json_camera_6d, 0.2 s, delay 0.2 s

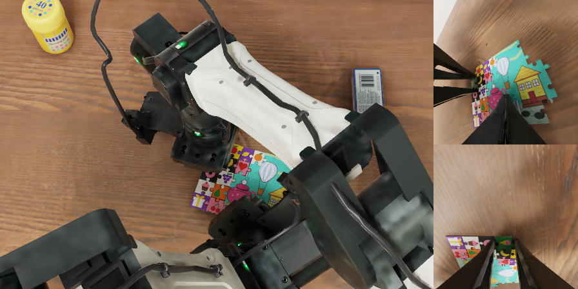R -6 13 906, 6 40 91, 30 -88 37, 28. L 49 78 874, 3 -43 90, 70 65 28, 0. Camera 850, -5 -40 -92
{"right": {"position": [-0.006, 0.013, 0.906], "rotation": [-0.951, -0.252, 0.178, 0.302, -0.880, 0.367], "gripper": 0.028}, "left": {"position": [0.049, 0.078, 0.874], "rotation": [0.710, -0.627, -0.320, 0.703, 0.653, 0.282], "gripper": 0.000}}

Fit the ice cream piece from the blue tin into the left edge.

{"right": {"position": [-0.009, 0.003, 0.895], "rotation": [-0.953, -0.266, 0.146, 0.301, -0.891, 0.339], "gripper": 0.035}, "left": {"position": [0.045, 0.102, 0.891], "rotation": [0.740, -0.622, -0.255, 0.671, 0.709, 0.217], "gripper": 0.000}}
